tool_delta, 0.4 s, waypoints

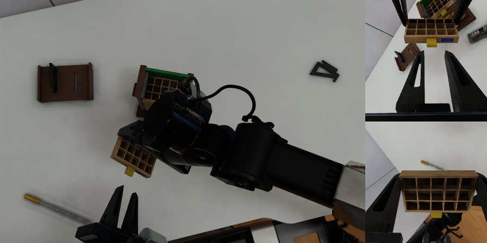R -69 661 96, -63 77 12, 68 62 -39, 79. L -89 631 7, 14 40 91, 69 62 -38, 26. Camera 839, 0 98 20, 100 0 0

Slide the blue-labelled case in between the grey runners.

R500500500500500500459 L495501540498496501499
